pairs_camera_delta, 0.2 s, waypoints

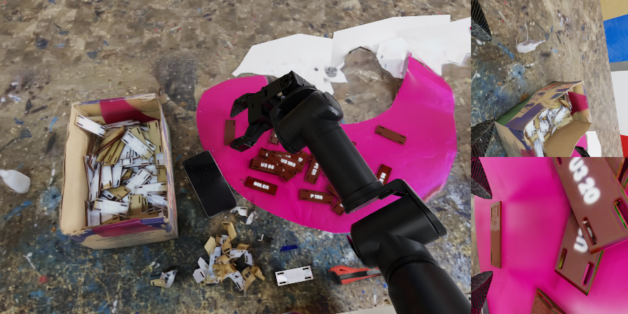R -25 -68 872, -65 31 69, -3 90 -43, 88. L -477 184 485, 18 -45 87, 98 19 -11, 95. Camera 757, 0 -44 -90

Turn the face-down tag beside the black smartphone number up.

R: position x=+0 y=+1 z=+3 rotation rx=+0.1 ry=+0.1 rz=+0.1 grip=-1
